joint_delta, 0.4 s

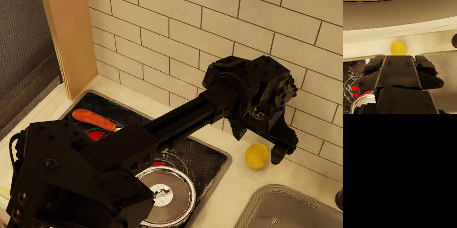R joints -15 36 -20 4 61 -9, 440 -109 70, 22 -1 -98, -14 -99 -3, 52. Camera 39 -193 591, 56 32 -76, 49 -87 0

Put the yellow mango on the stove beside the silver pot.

R502526492495488441500
